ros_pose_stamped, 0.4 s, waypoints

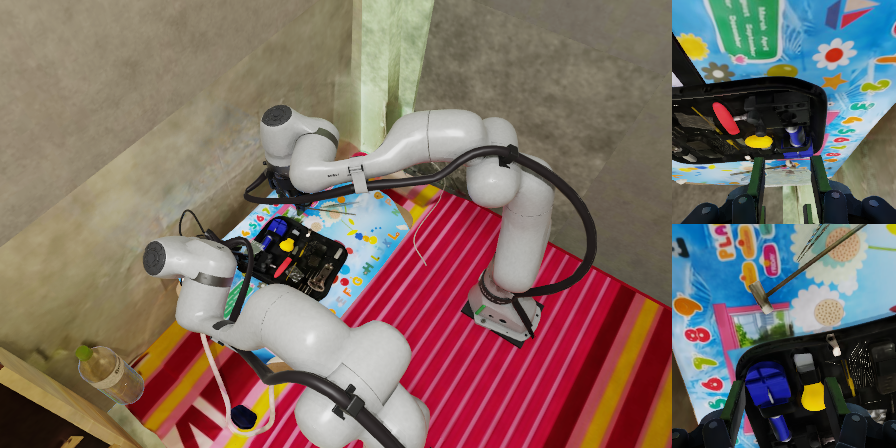R 573 -58 96, -1 -1 -100, -100 9 1, 65. L 577 136 93, 1 -60 -80, 100 2 0, 39. Camera -11 515 1231, 33 -44 -84, -80 -60 0
right_pose: {position: {x: 0.5732, y: -0.0581, z: 0.0963}, orientation: {x: 0.676, y: -0.737, z: -0.001, w: 0.009}}
right_gripper: {position: 0.0647}
left_pose: {position: {x: 0.5767, y: 0.1358, z: 0.0933}, orientation: {x: 0.665, y: 0.677, z: -0.222, w: 0.224}}
left_gripper: {position: 0.0389}

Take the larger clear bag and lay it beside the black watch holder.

right_pose: {position: {x: 0.5184, y: -0.1531, z: 0.0808}, orientation: {x: 0.456, y: -0.890, z: -0.002, w: 0.000}}
right_gripper: {position: 0.0229}
left_pose: {position: {x: 0.5699, y: 0.2180, z: 0.0403}, orientation: {x: 0.682, y: 0.681, z: -0.190, w: 0.186}}
left_gripper: {position: 0.0005}
